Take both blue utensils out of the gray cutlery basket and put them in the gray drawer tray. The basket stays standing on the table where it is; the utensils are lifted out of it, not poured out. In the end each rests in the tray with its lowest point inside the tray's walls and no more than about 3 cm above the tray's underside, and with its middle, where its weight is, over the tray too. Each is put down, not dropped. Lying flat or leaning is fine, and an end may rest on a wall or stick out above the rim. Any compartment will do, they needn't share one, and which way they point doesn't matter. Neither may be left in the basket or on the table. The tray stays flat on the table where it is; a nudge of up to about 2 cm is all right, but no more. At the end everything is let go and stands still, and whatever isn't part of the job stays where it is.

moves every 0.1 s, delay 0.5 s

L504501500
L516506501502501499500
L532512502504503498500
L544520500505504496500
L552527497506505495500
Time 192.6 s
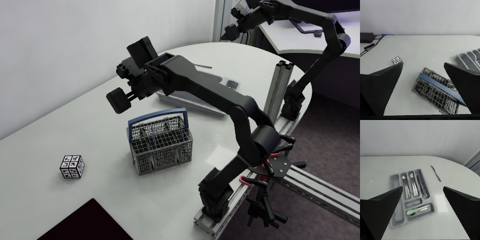C542 R554622525442565549565501576087 L461620413441563550564500576086

L556534495507506495500
L555539492507506495500
L551544490507506494500
L544546490507506493500
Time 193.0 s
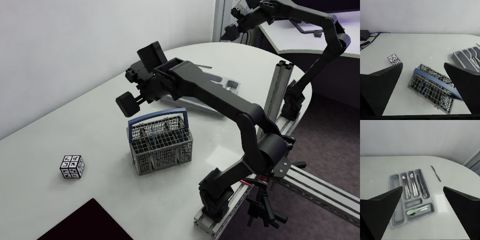C542 R554622525442565549565501576087 L472625413444563554567495574086

L537545491506506493500
L529539493505505495500
L521530495504504496500
L512518497502502497500
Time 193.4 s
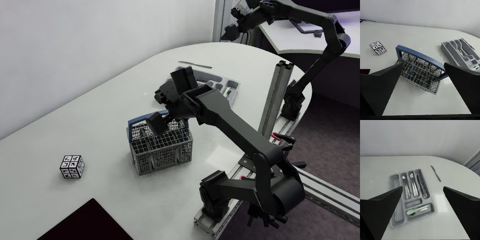C542 R554622525442565549565501576087 L494640409454561564572484568086

L504506499
hold
hold
hold
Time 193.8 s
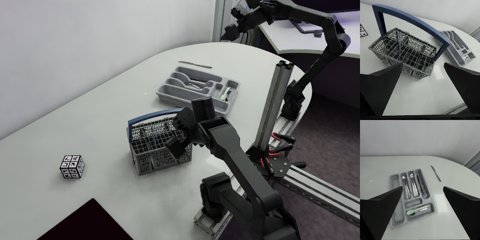C542 R554622525442565549565501576087 L505655406462560570574474562086

hold
L498502504501500500460
L497504508500499500460
L497503509500499500460
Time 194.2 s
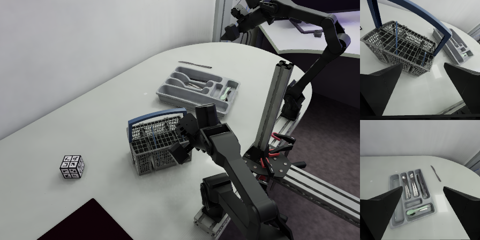C542 R554622525442565549565501576087 L507658406464560572574472561086

L498503508500500500476
L497503507
L498503507
L498502506
L498503505500499499500
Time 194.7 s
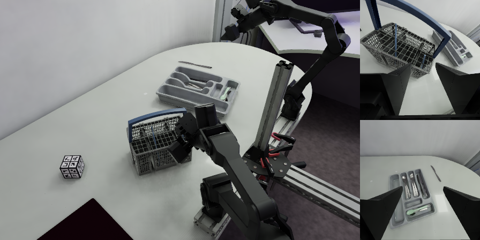C542 R554622525442565549565501576087 L507658408464558573574471561039

L499503505
L499502505
L499502505
L499502504
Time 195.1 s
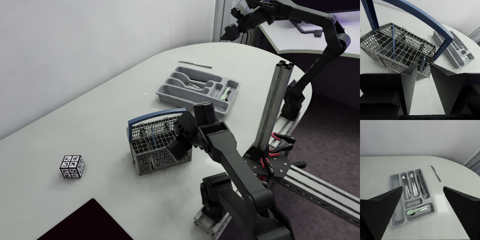C542 R554622525442565549565501576087 L505659411463558572574471561026

L499501504
L499501503
L499502503500500500489
L498502503500500500489
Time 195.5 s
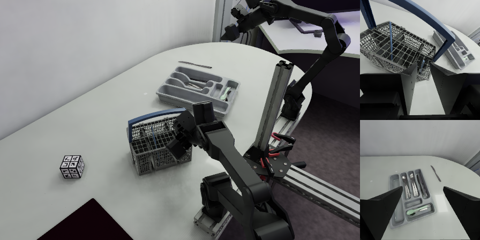C542 R554622525442565549565501576087 L505660413463559571573471562026

L499503504
L499503504
L499503503
L499502502500500500484
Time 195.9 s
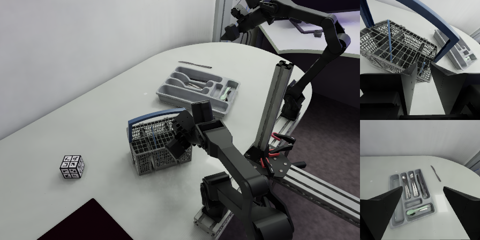C542 R554622525442565549565501576087 L504661414463560571573471562021

L500502501500500500484
L500500501
hold
hold
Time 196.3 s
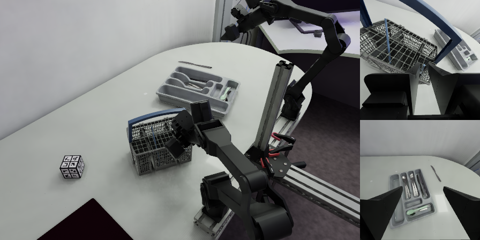C542 R554622525442565549565501576087 L504662415463560571573471563016

hold
L500494501498502500498
L498488501497504500498
L498485501496505500498
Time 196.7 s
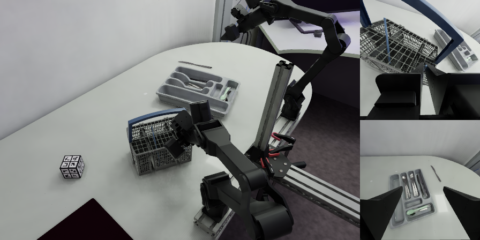C542 R554622525442565549565501576087 L503663416463560571573471562002

L499485500496505500498
L499485500495506500498
L498485500495506500498
L499491501497504500498
L499491501497503500498
L498489501496504500498
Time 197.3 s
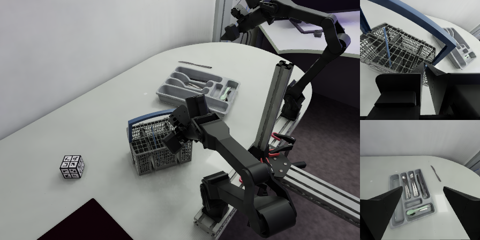C542 R554622525442565549565501576087 L503658416467564570576474560002

L497485501496505500498
L498486502496505500498
L498485502496505500498
L497485502496505500498
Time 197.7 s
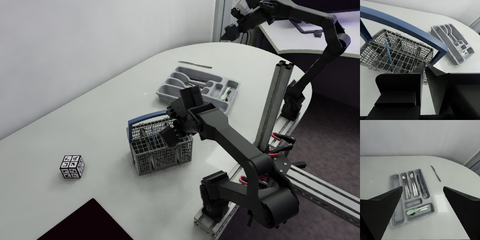C542 R554622525442565549565501576087 L502654416471567568579477556002

L498489501497504499498
L498490502497504499498
L497488504497505499498
L497486505496505500498
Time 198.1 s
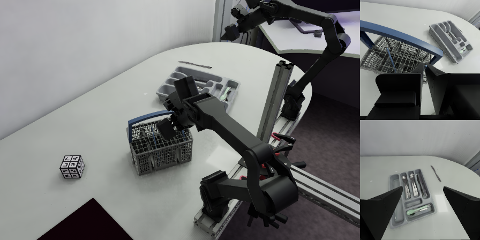C542 R554622525442565549565501576087 L501648417475571566583479553002

L497486504496505500498
L497486504496505499498
L496487504496505499498
L498491504498504499498
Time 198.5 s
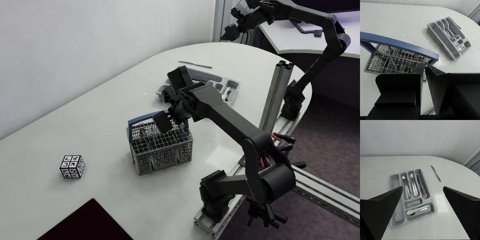C542 R554622525442565549565501576087 L500643418481575564586481548002

L498491505498503500498
L497489506497504499498
L497487507496505499498
L497489506496505499498
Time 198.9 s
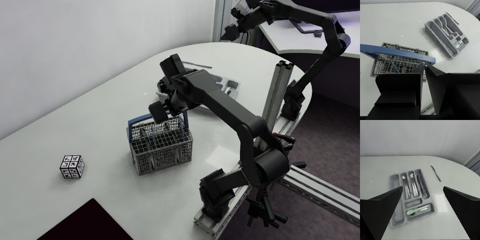C542 R554622525442565549565501576087 L499637419486578561589483543002

L497488507496505499498
L496487507496505499498
L497489506497504499498
L498492505498503499498
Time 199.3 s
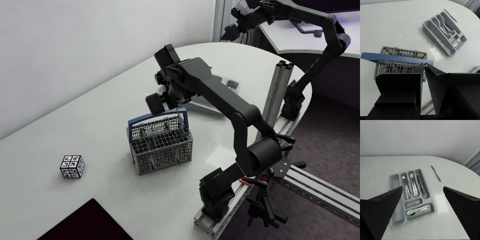C542 R554622525442565549565501576087 L498634421489580559590483539002

L498493506498503499498
L498495504
L499498501
hold
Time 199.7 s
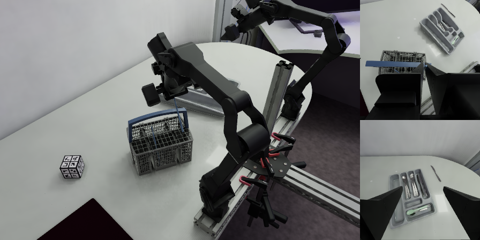C542 R554622525442565549565501576087 L496629424495584554593484533002

hold
hold
L500491496502500504498
L497469487507500515498
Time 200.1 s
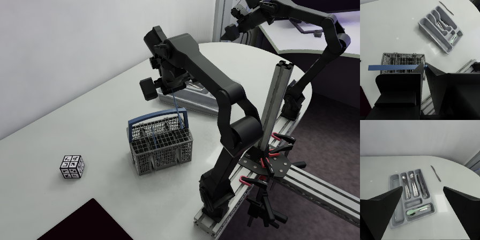C542 R554622525442565549565501576087 L496627426497585553593483532002

L495446474511498526498
L497433463514496532498
L501437460513495530498
L502456469509496520498
L501481485504498508498
L500496497
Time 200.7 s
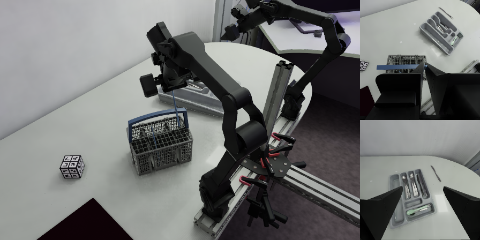C542 R554622525442565549565501576087 L495619422487580558595493531002

hold
hold
hold
hold
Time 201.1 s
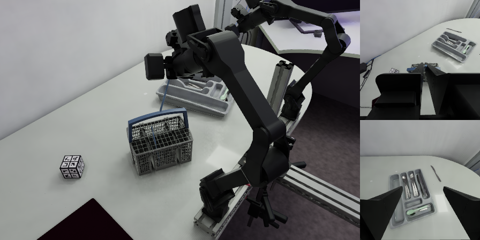C542 R554622525442565549565501576087 L495598409458561568591521537002

L499502502499501501498
L498504508496504503498
L498508517493507505498
L498511526490512508498
L499515533488516510498
L501521540485519512498
L505526546483522515498
L510531551482525517498
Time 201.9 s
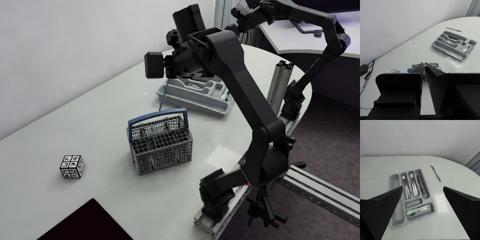C542 R554622525442565549565501576087 L495600412460563567592525531002

L516535554481528518498
L523540555481530519498
L530544553481532520498
L536548551481533520498
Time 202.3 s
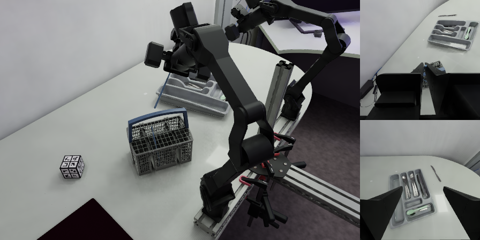C542 R554622525442565549565501576087 L496608428467570563590543500002

L541551546481534521498
L545551541482534521498
L548551535484534520498
L548550528485532519498
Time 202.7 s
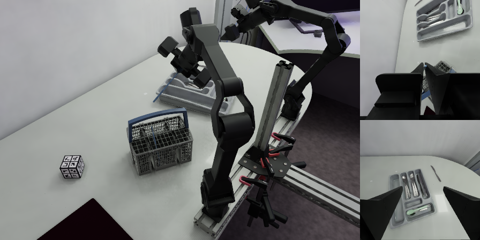C542 R554622525442565549565501576087 L505624449473578556566558452002

L546548522487529518498
L542543516489526516498
L537538511490523514498
L530531507492519511498
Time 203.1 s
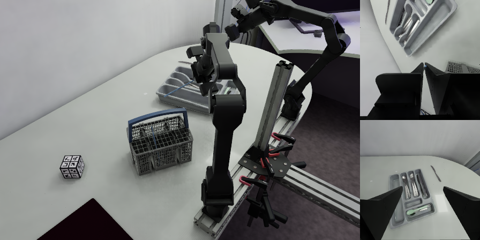C542 R554622525442565549565501576087 L522646465476584548517552417002

L522522504494514508498
L512513502497508505498
L504504501499503502498
hold
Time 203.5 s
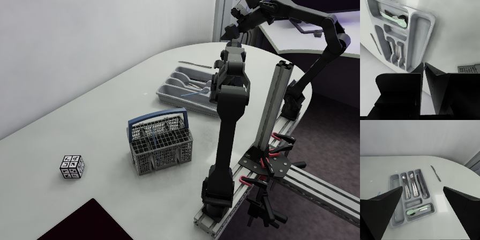C542 R554622525442565549565501576087 L539664471474586543474537411002

hold
hold
hold
L500502505498504503498
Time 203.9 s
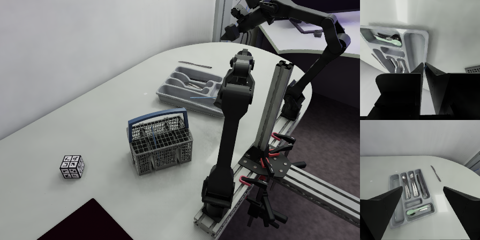C542 R554622525442565549565501576087 L545670472473587542459529414002

L498506514493511508498
L498508515492513509498
L498504508496507505498
hold
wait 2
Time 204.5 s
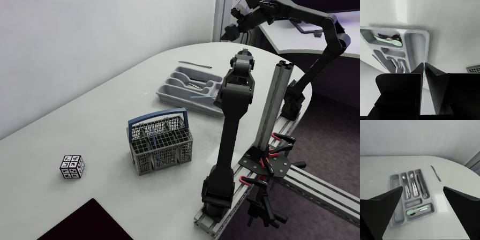C542 R554622525442565549565501576087 L545671475472587540453524415002

hold
L498503504499499500498
L493510515498496499498
L487519526498492499498
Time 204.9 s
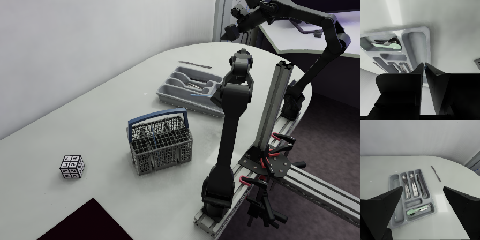C542 R554622525442565549565501576087 L544672477471588539446518418002

L482527529497489499498
L482528525497490500498
L487519516498493500498
L494509507
L499502502
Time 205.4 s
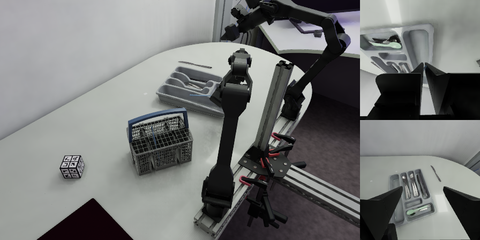C542 R554622525442565549565501576087 L542676482470588536451517415002

hold
hold
hold
hold
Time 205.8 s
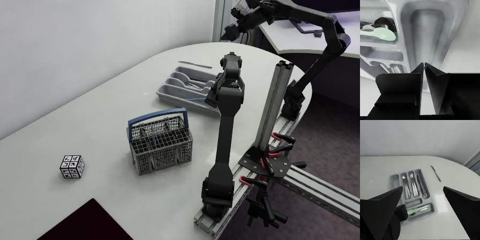C542 R554622525442565549565501576087 L537684489466589529460514410002

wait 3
L502505500499501498498
L502509500499501497498
L503511500499501497498
L502511500499500497498
L502510499498500497498
L502509499498500498498
L502507500499501498498
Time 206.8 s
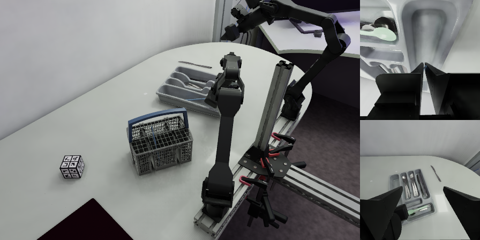C542 R554622525442565549565501576087 L537685489467590529460515410002

L502506500
L502507500499501498498
L501506500
L501505500499500498498
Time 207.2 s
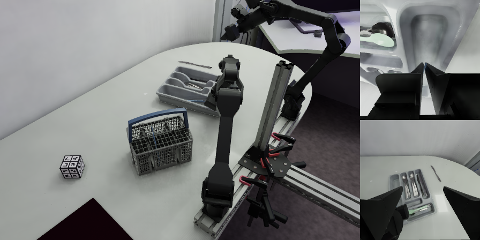C542 R554622525442565548565501576087 L538689489471592528460514410002

L502505499
L501505500499500498498
L501505499
L502504500
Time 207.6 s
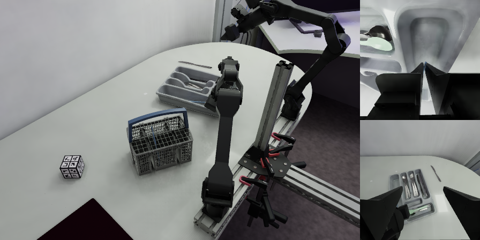C542 R554622525442565548565501576087 L539692489473592527459514410002

L501504499500500498498
L501504500
L501506499499500498498
L501505500
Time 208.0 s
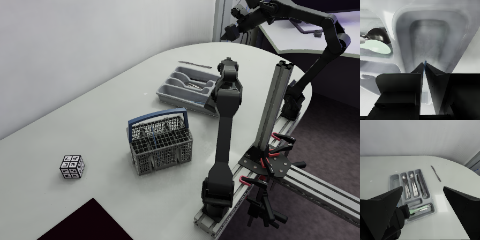C542 R554622525442565548565501576087 L539693489475593526460514410002

L502504500
L501503500499501499514
L501502500499501499513
L501501500500500499512
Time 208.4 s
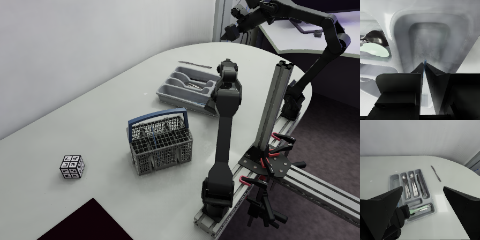C542 R554622525442565548565501576087 L539695489477594526460515410002

hold
hold
hold
hold
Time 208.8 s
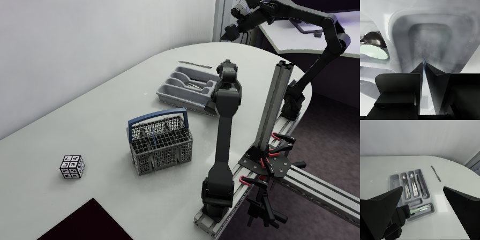C542 R554622525442565548565501576087 L540696489478594525460515410010

L499494500501500502500
L497488500501500504500
L496485500502499505500
L497485500502499505500
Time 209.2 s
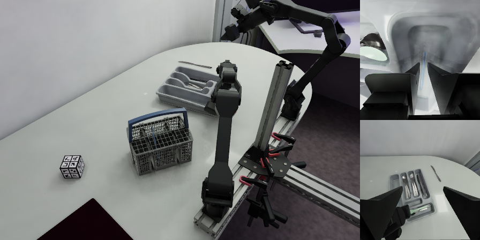C542 R554622525442565548565501576087 L540696489479594525460515410015

L496486499502499504500
L496485500502499504500
L497485500502499504500
L497485500502499505500
L498490500501499503500
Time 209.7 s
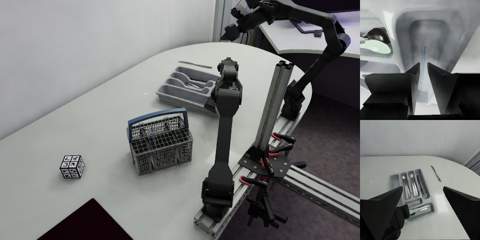C542 R554622525442565548565501576087 L539691489473592527459515410015

L499496500
hold
hold
hold
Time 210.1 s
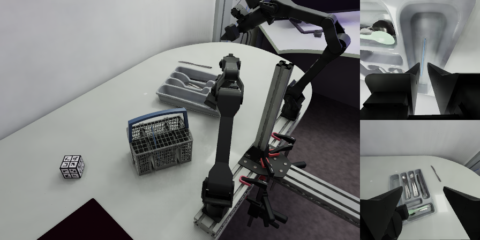C542 R554622525442565548565501576087 L537685489467590529459515410015

hold
hold
L499498497500499499500
L496493488500495498500
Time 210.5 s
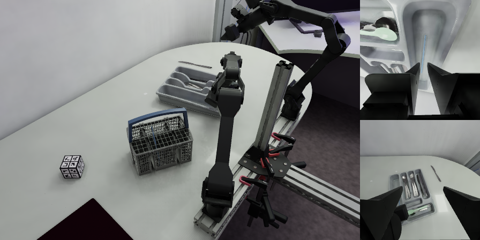C542 R554622525442565548565501576087 L537684489466589529460514410015

L491485477499490496500
L487478465499484494500
L485473453498480492500
L483471442498476492500
L483471433497473492500
L484473426497470492500
L486475421496469493500
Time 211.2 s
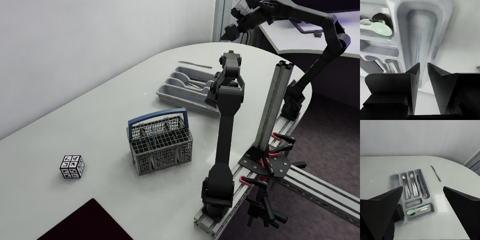C542 R554622525442565548565501576087 L535680483467591525469515406015

L488479420496469494500
L490483421496470495500
L493487425496472496500
L495492433496475497500
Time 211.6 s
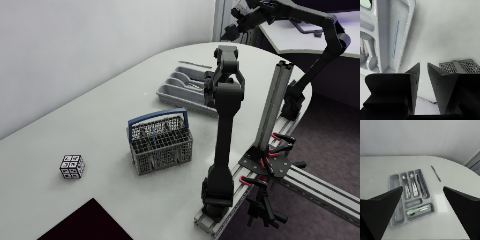C542 R554622525442565548565501576087 L528667459469595511505514401015

L498495444497480498500
L499498459497485499500
L500499475498491499500
L500499490500496500500
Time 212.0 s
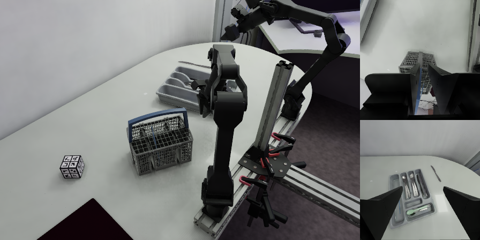C542 R554622525442565548565501576087 L523658428475597495546507412015

hold
hold
hold
hold
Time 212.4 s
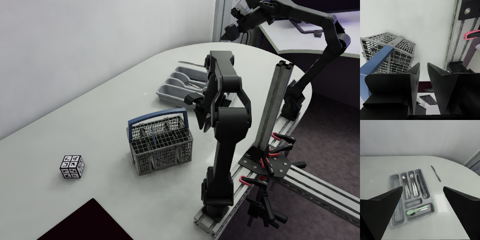C542 R554622525442565548565501576087 L522656408480597485567503426015

L498501501501497499500
L493503503506490497500
L485506506513479495500
L477507508519470493500
L469506509524464493500
L462503508527460493500
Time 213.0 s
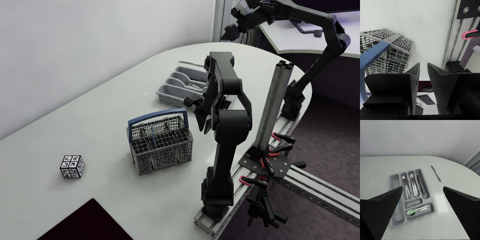C542 R554622525442565548565501576087 L522656407480597485570503428015

L457500506529459493500
L453495503530460495500
L453491498529463497500
L455489493527467499500
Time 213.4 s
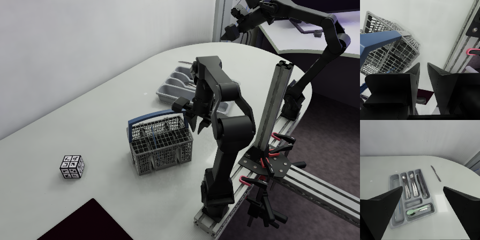C542 R554622525442565548565501576087 L513658410491600503592510461015

L462489490523473500500
L472490491517480501500
L483493494510488501500
L494498497504495500500
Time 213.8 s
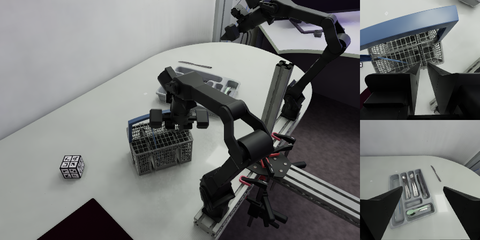C542 R554622525442565548565501576087 L495657411486592537598507521015

hold
hold
hold
hold
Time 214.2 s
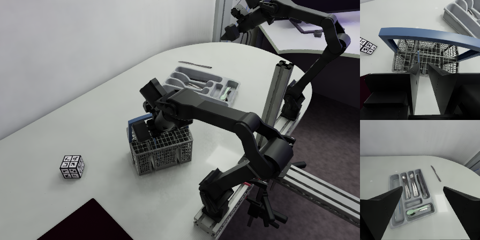C542 R554622525442565548565501576087 L483653408472580552587498550015

L498503503500501500511
L497507505500501500511
L496509506500500500506
L497508505
L497507504
